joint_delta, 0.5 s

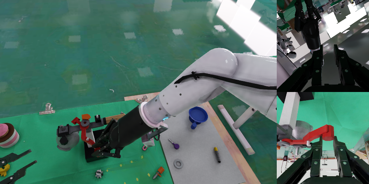R joints 105 -60 -96 58 -54 -59 -162, 447 -1 232, 5 62 -78, -100 9 1, 22. L joints -64 22 96 -68 -26 70 -93, 391 131 373, 50 -86 -9, 79 41 45, 22. Camera 220 -48 763, 63 -19 -75, -20 -98 7

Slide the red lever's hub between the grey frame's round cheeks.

R497483512450506474474487 L500500500500500500500501
